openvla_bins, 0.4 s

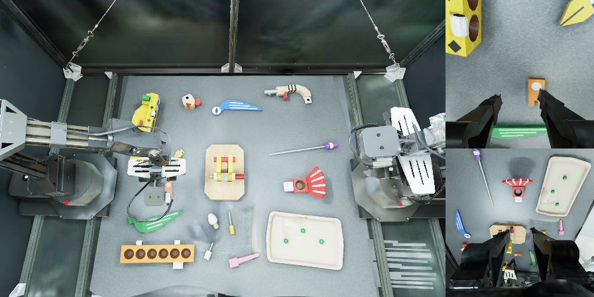R 294 32 529, -28 29 91, 3 95 -30, 25. L -191 91 787, -15 49 86, 98 0 17, 40. Camera 828, 0 -32 -95

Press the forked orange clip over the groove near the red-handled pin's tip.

128 128 128 128 128 128 106 135 123 129 91 145 116 173
